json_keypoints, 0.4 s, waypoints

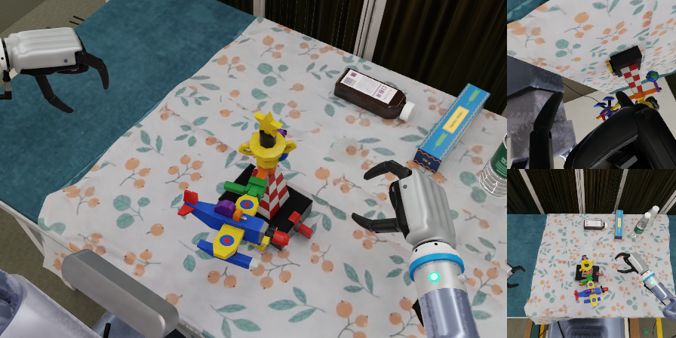R 440 -157 167, -10 94 -33, 93 21 31, 54, tips -36 58 130, -37 130 137, -33 84 80, -50 84 71, -68 90 65. L 362 325 167, -12 -75 -66, 89 -37 26, 62, tips 47 50 130, 50 130 139, 39 83 79, 54 84 68, 70 91 59. Camera 9 -247 822, 48 32 -82, 55 -83 0
{"right": {"points": [451.8, -269.9, 206.5, 405.7, -164.6, 156.0, 474.1, -149.5, 178.9], "thumb": [-36.3, 57.6, 130.1], "index": [-36.7, 130.3, 137.4], "middle": [-33.2, 83.8, 79.5], "ring": [-49.7, 84.2, 71.2], "little": [-67.7, 89.7, 64.5]}, "left": {"points": [376.0, 414.0, 245.7, 398.1, 309.2, 177.8, 325.1, 339.9, 156.2], "thumb": [46.7, 49.7, 130.5], "index": [50.1, 130.2, 138.7], "middle": [39.2, 83.1, 79.5], "ring": [53.9, 84.5, 68.4], "little": [69.9, 91.3, 58.9]}}

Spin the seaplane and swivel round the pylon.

{"right": {"points": [425.3, -322.2, 229.3, 372.3, -233.8, 153.1, 453.4, -206.7, 181.4], "thumb": [-36.2, 54.5, 130.2], "index": [-36.7, 133.3, 137.7], "ring": [-49.8, 84.2, 71.3]}, "left": {"points": [375.9, 414.4, 245.4, 401.3, 308.2, 178.4, 321.7, 341.7, 154.9], "thumb": [46.7, 50.5, 130.5], "middle": [39.3, 83.1, 79.6]}}
